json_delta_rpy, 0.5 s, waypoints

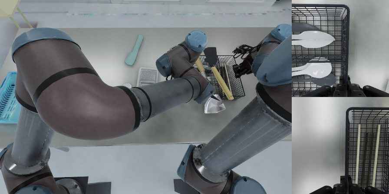R 536 -519 52, 10 -1 -99, 5 100 0, 6. L 551 -206 44, 20 -1 -98, 5 100 0, 5. Camera 67 -4 764, 44 -3 -90, -4 -100 2

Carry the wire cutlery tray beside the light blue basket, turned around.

{"right": {"position": {"x": 0.0, "y": 3.1, "z": 39.7}, "rotation": {"roll": 0.1, "pitch": 0.1, "yaw": 0.1}, "grip": 0.00}, "left": {"position": {"x": -1.9, "y": 2.1, "z": 39.9}, "rotation": {"roll": 0.1, "pitch": 0.1, "yaw": 0.0}, "grip": 0.00}}
